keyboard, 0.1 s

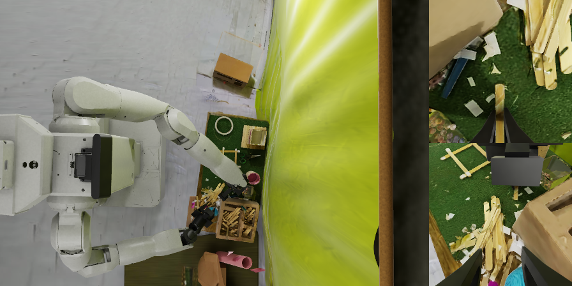R -2 1915 -267, 49 63 60, 77 1 -64, 37. L 117 1987 -171, -6 98 -17, -69 8 72, 8. Base. Camera 1999, 1 100 2, 100 -1 0

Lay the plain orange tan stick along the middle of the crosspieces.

L> r3 s1 x3
